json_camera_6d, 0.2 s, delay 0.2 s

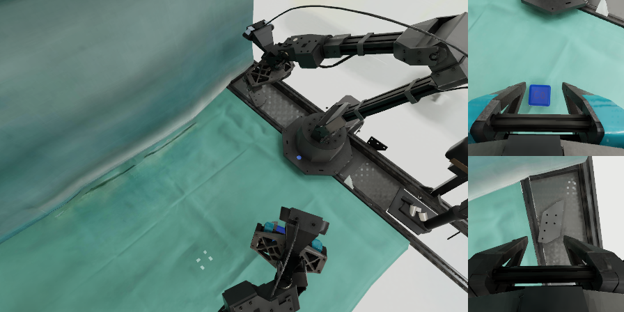R 81 -229 799, -24 11 96, 85 -46 27, 56. L 130 174 607, 23 -25 94, 94 31 -14, 56. Camera 689, 0 -47 -89
{"right": {"position": [0.081, -0.229, 0.799], "rotation": [-0.476, -0.879, -0.022, 0.845, -0.464, 0.265], "gripper": 0.056}, "left": {"position": [0.130, 0.174, 0.607], "rotation": [0.251, -0.917, -0.309, 0.941, 0.305, -0.143], "gripper": 0.056}}

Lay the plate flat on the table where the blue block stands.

{"right": {"position": [0.095, -0.241, 0.808], "rotation": [-0.409, -0.912, 0.028, 0.894, -0.394, 0.216], "gripper": 0.056}, "left": {"position": [0.130, 0.174, 0.606], "rotation": [0.251, -0.917, -0.309, 0.941, 0.305, -0.143], "gripper": 0.056}}
